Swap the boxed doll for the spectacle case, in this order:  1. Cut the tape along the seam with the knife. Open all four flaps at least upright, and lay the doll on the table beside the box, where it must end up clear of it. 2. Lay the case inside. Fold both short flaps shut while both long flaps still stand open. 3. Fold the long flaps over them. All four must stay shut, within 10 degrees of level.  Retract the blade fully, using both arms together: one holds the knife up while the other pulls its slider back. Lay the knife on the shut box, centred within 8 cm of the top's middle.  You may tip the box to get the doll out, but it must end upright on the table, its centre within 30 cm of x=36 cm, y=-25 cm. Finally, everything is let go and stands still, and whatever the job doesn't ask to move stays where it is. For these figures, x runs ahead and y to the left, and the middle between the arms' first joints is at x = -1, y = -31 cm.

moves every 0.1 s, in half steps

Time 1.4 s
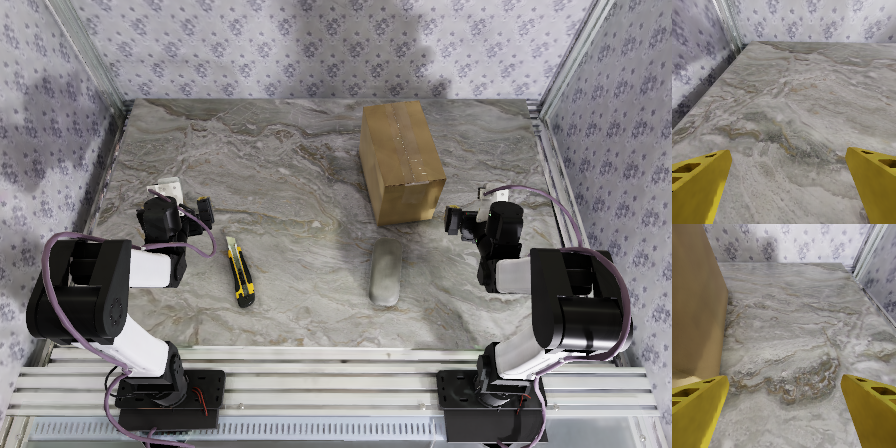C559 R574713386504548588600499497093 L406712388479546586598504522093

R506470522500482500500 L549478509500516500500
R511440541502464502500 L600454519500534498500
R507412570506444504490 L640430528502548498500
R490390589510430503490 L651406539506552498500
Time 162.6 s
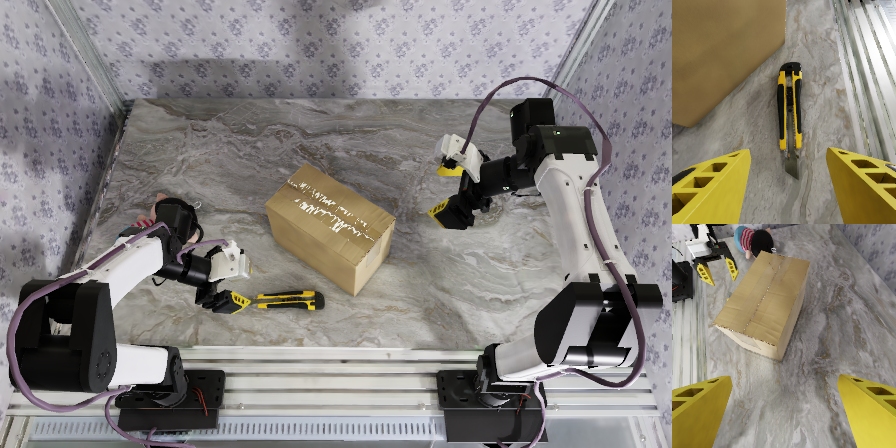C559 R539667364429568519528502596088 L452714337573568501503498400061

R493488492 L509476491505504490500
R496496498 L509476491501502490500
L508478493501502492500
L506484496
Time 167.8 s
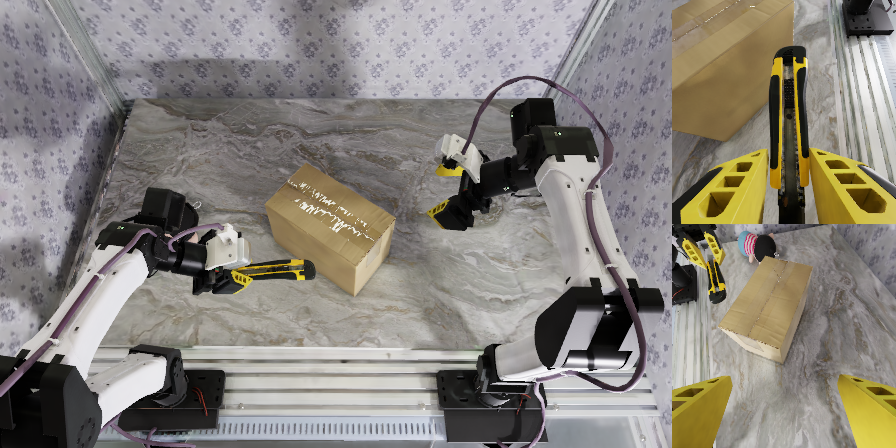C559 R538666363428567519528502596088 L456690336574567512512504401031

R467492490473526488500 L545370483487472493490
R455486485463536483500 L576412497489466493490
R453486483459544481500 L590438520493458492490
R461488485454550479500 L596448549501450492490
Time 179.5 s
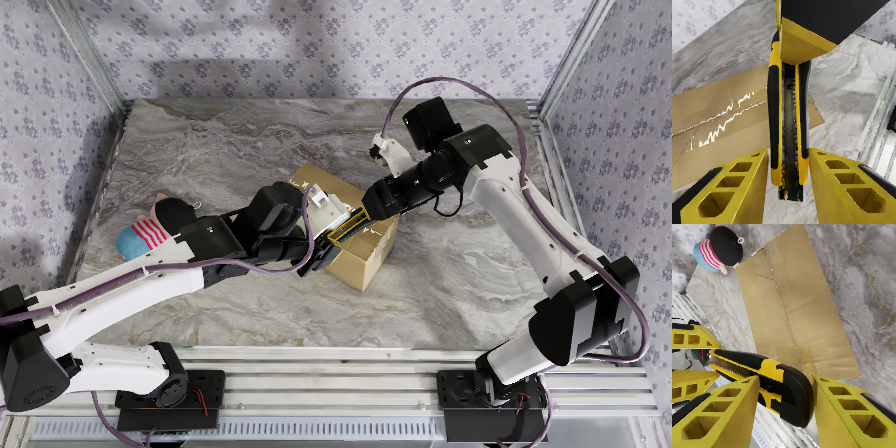C559 R513672360444582512570539560041 L494677346560568543558501418031

R502492500500500498514 L502496500
R500492500
R506480498498500498514
R514470493 L494510496496500506490
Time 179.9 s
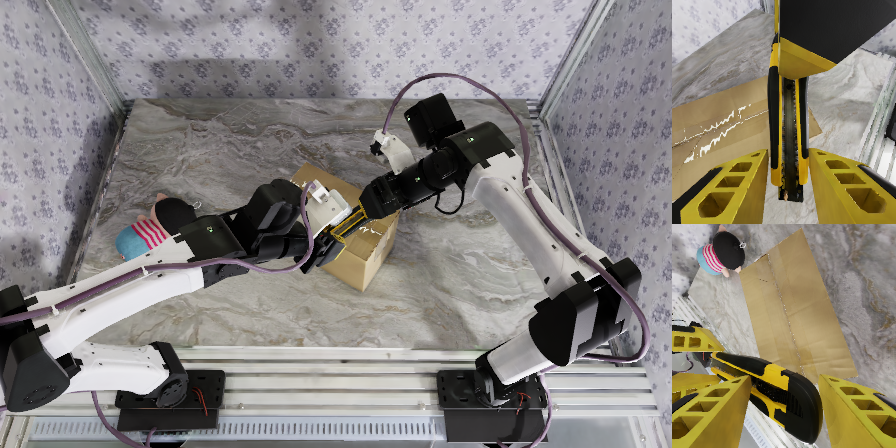C559 R513670360444582513570538560056 L496673347563563545557500418031

R533458492498500498506 L489516493495500508490
R551450490498500500505 L485528491493500513490
R578454500506498506500 L471544510483490521490
R597456509515498515500 L456554531476482530490
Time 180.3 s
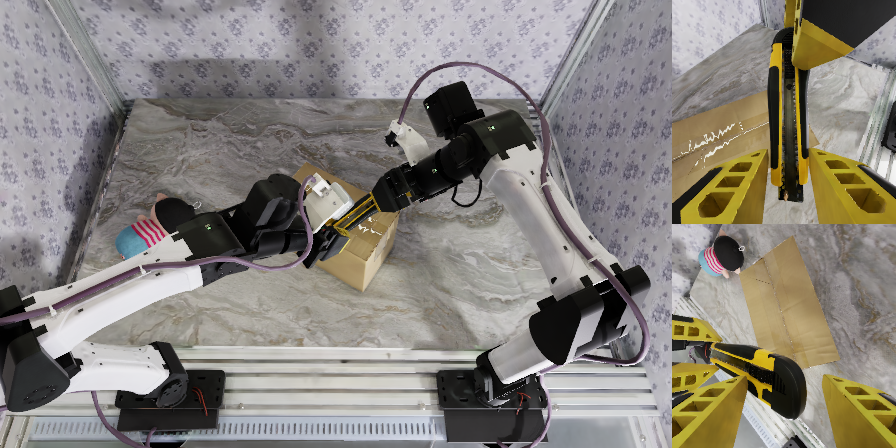C559 R521664361444581515571538559061 L497669349565560546558500418031

R607458514524494522500 L447558550470476536490
R607462514530492526500 L438566557467472540490
R562476502522486521500 L435584545461472545490
R520486493513484515500 L432596537457474547490
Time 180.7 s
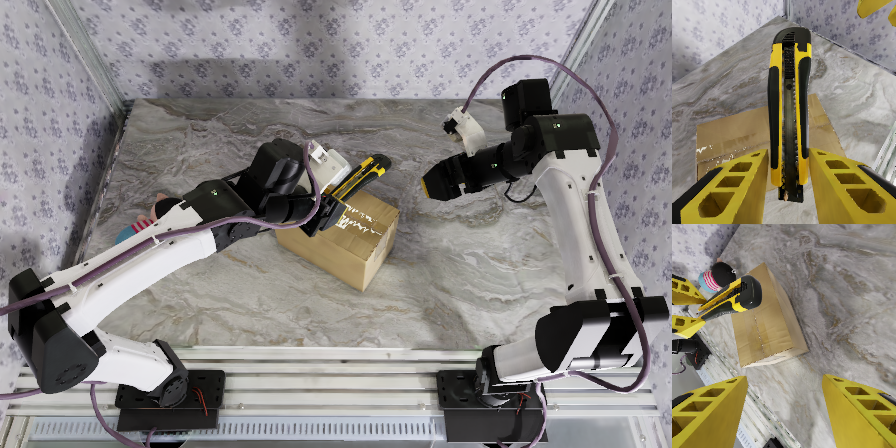C559 R538660365439575527571536560061 L494667361556566550567498426031

R489488487507482512500 L437608514461480543490
R487490487503488510500 L442618498467486538490
R491492489501492508500 L448606480470490534490
R493494490500494506500 L454596475474494530490
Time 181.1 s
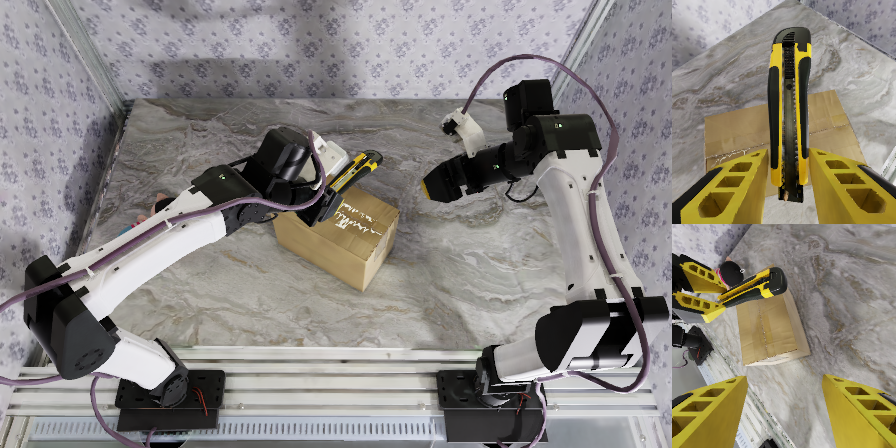C559 R537660365436573525567537565061 L492670365551570549571498430031

R495494492500496506500 L454596475474494530490
R496496494 L456596475474494530490
R498498496 L456594475474494530490
L456592475474494530490
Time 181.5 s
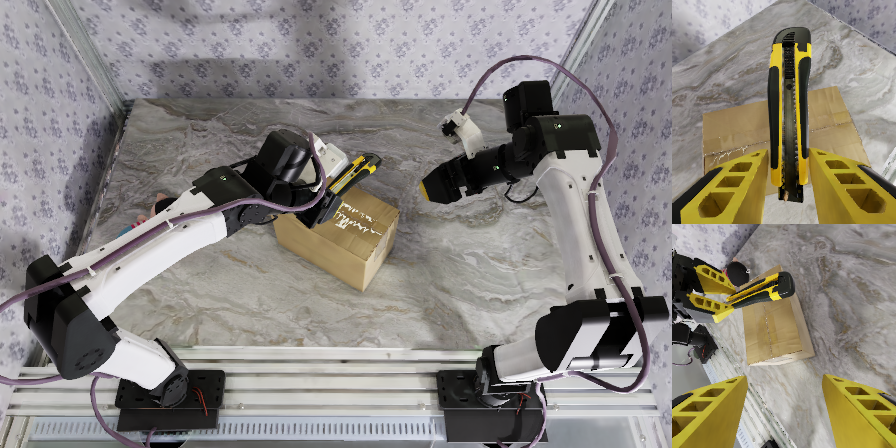C559 R536659364434571523565538566061 L492673365549572548572498430031

L458582477476494528490
L464562478482496523490
L475536480487498517490
L483518483491498511490
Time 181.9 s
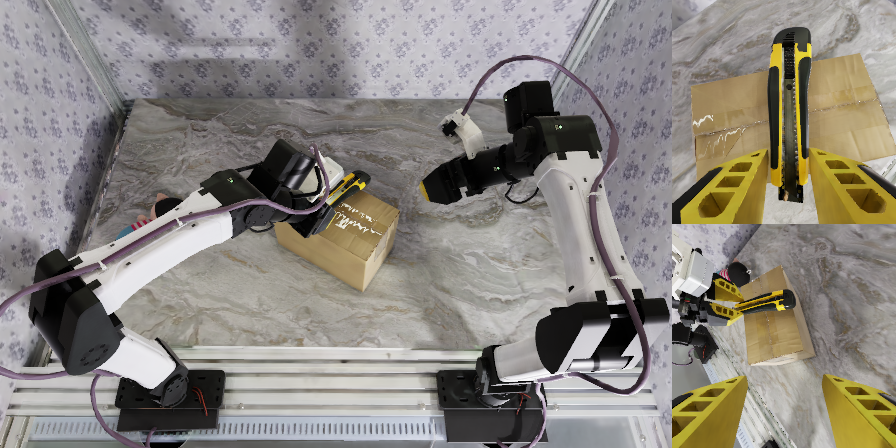C559 R536659363434571524564538566061 L487681363541580544573500432031

L489510489494500506490
L495504492
hold
hold
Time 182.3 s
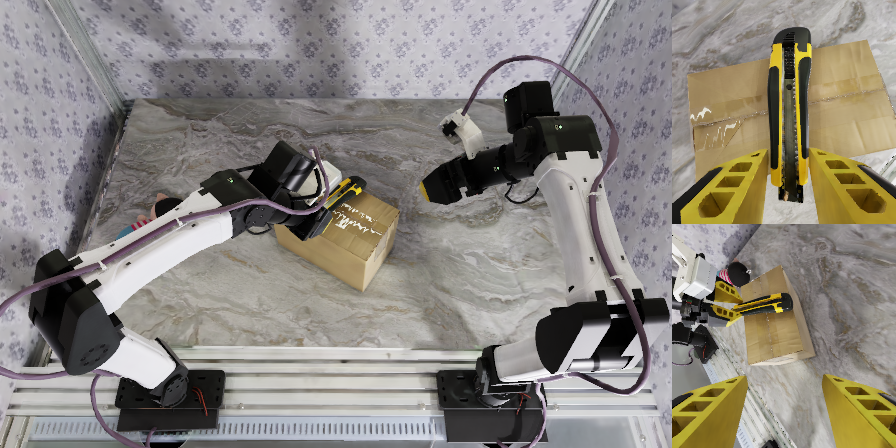C559 R536659363434571524564538566061 L486682362539582542574500432031

L504496500
L504496500
L504496500
L504496502
L502496502
L502496502
L502496502
L502496502
L502496502
L502496502
L504496502
L504506500
L502516500
L502524502
L502530502
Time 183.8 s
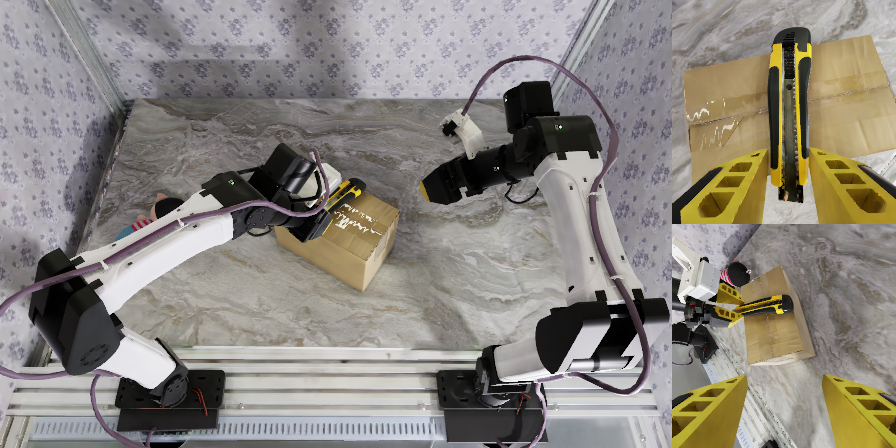C559 R536659363434571524564538566061 L486684362538582542574500432031

L502528502
L504526504
L504518504
L504512504
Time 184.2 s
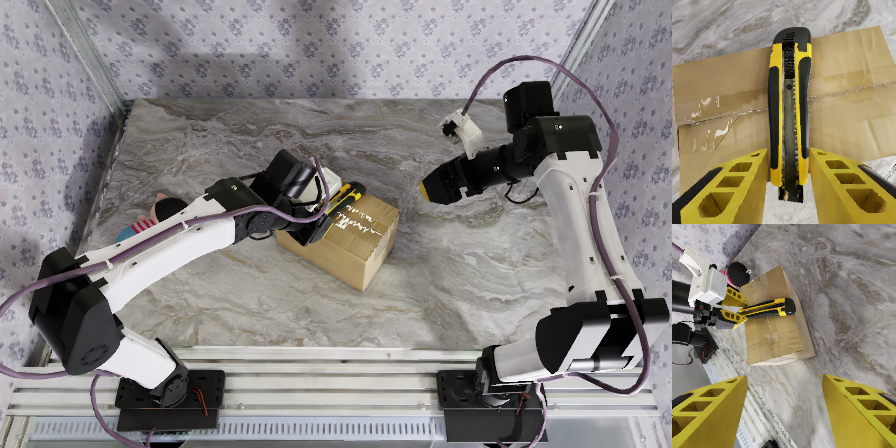C559 R536659363434571524564538566061 L486687362539582542574500432031

L502510502
L500508500
L500508500500500498524
L500510500500500498524
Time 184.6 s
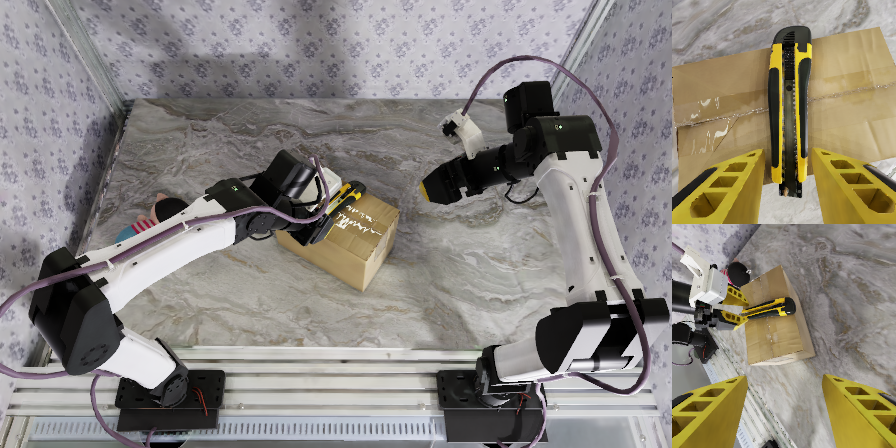C559 R536659363434571524564538566061 L486687362539581543574500432045

L500508498500500500517
L500506496
L491474489500500500505
L483446483500500500505
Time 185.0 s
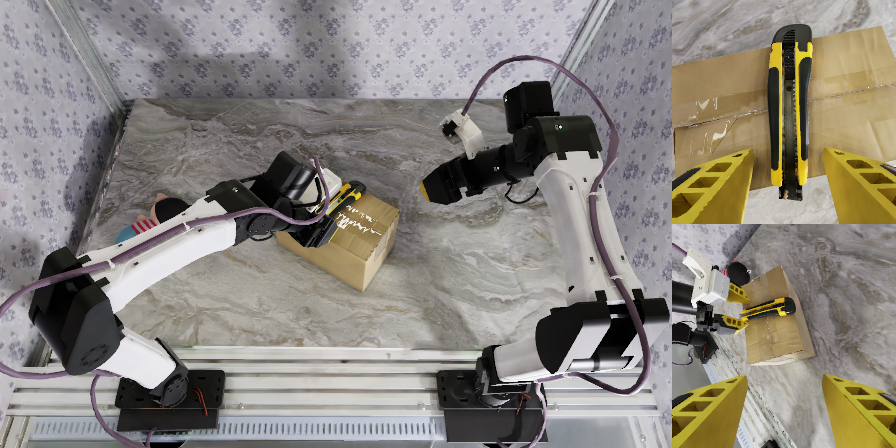C559 R536659363434571524564538566061 L486688362539582543574500432057

L465420462504500496500
L450392445511500489500
L435380428517500483500
L428388421517500483500
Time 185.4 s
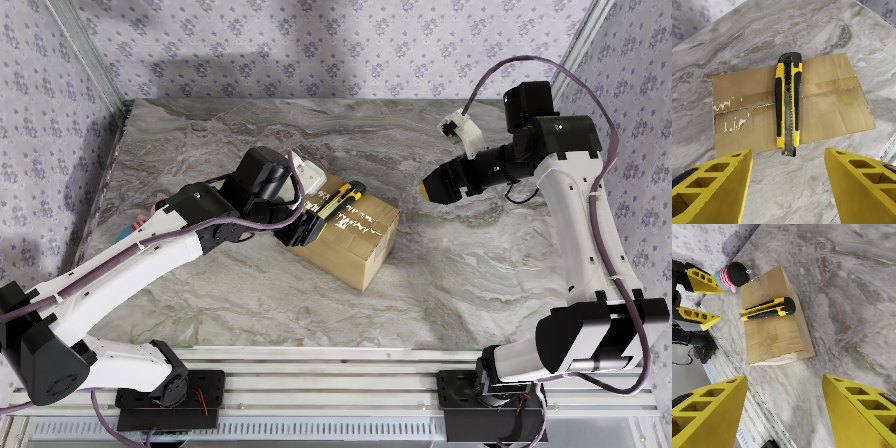C559 R536659363434571524565538566061 L480671356546573550574499432058

L444442440508500493500
L465492462
L485524481491500509500
L491532487489500511500
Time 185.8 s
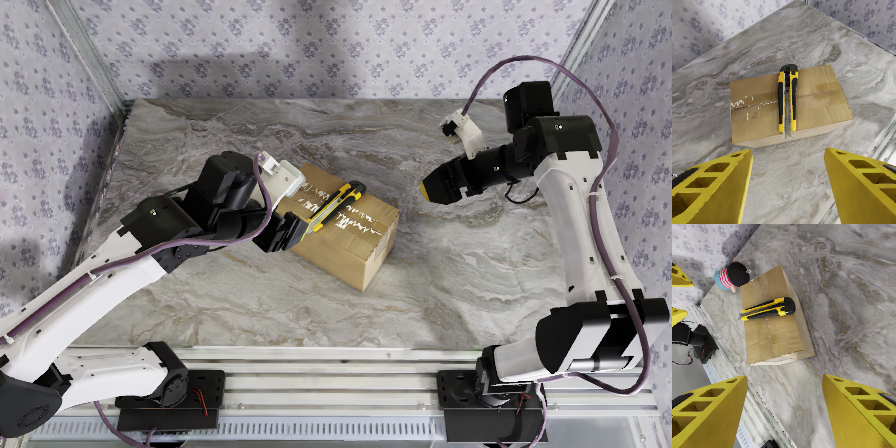C559 R536659363434571524565538566061 L476664351549569553574499432058

L491524489491500509500
L493518490492500507500
L493514490494500506500
L498510494
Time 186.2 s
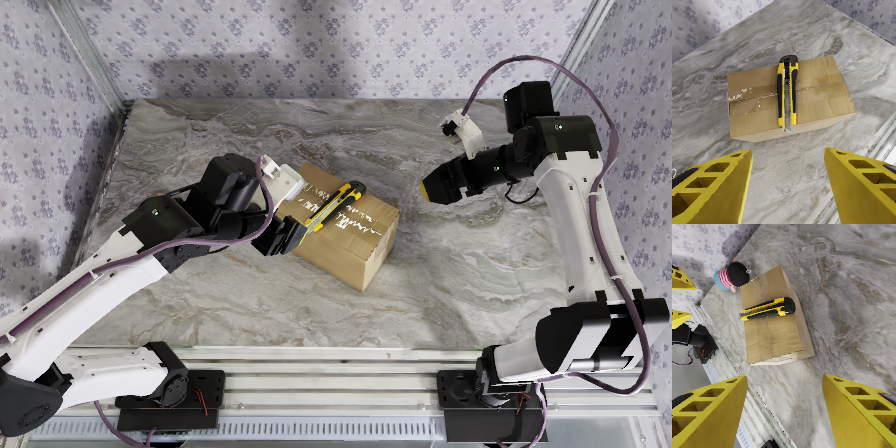C559 R536659363434571524565538566061 L475666350548572551573499432058

L498506496
hold
hold
hold
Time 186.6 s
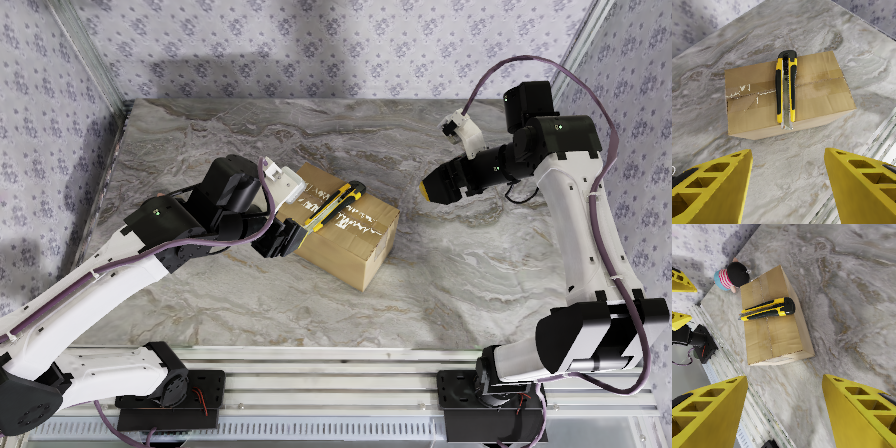C559 R536659364434571524565538566061 L475667350547573550573499432058

hold
hold
hold
hold
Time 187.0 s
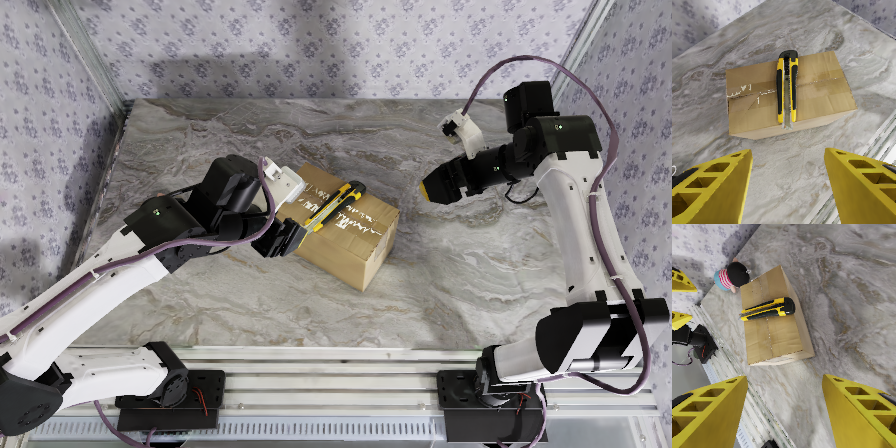C559 R536659364434571524565538566061 L475667350547573550573500432058

hold
hold
hold
hold
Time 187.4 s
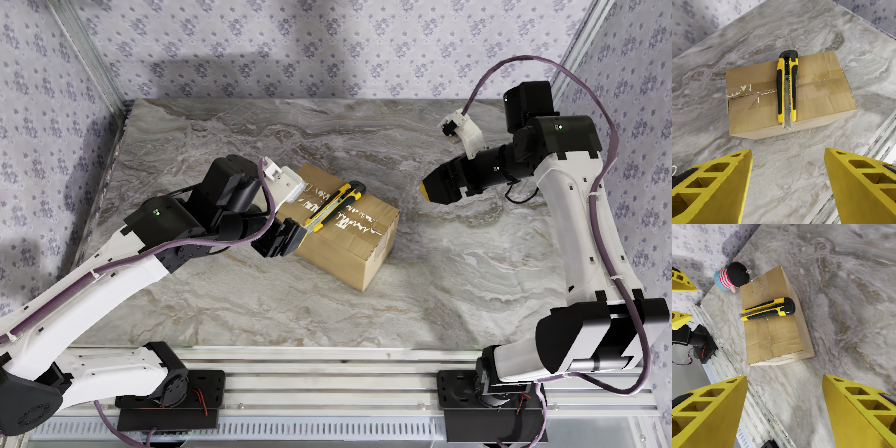C559 R536659364434571524565538566061 L475667350547573550573500432058

hold
hold
hold
hold
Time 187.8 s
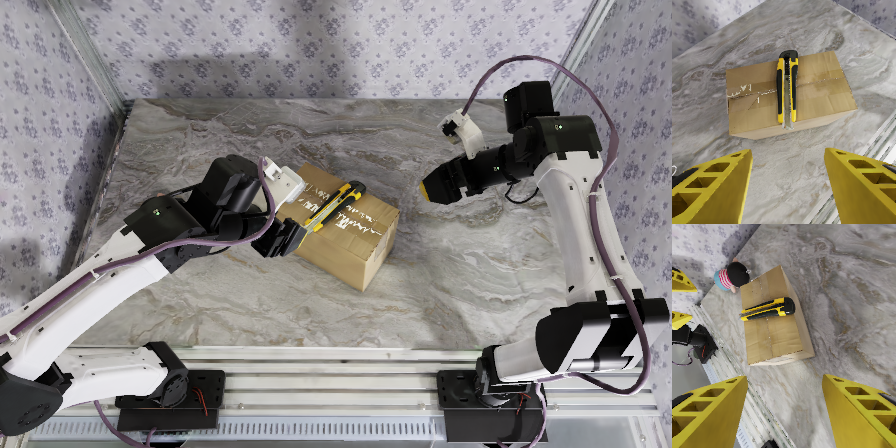C559 R536659364434571524565538566061 L475667350547573550573500432058

done
